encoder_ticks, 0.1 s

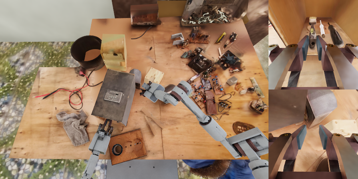R joints 147 -87 -138 -77 32 80 -7, 602 0 107, 50 28 -82, 76 -60 26, 29. L joints -56 -75 135 -120 74 38 -67, 416 206 57, 91 -19 -37, -21 -98 -1, 17. Camera 309 42 814, 37 2 -93, 1 -100 -2
3722,1060,476,1172,2417,2964,1970,29,1412,1195,3589,688,2894,2479,1281,17

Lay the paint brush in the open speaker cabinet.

3721,1060,478,1172,2416,2964,1970,30,1412,1195,3589,688,2894,2480,1280,0
